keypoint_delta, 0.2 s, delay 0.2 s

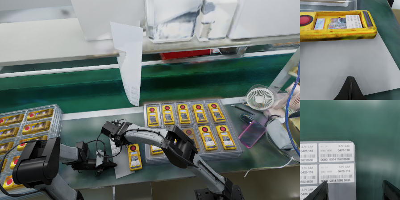R -165 810 416, -10 89 44, 95 -5 30, 59. L -212 833 277, 89 44 11, 13 -3 -99, 0. Camera 847, -3 76 65, 100 3 0

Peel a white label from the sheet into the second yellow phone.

R489503503483494497491502503 L498506501489520497490520497
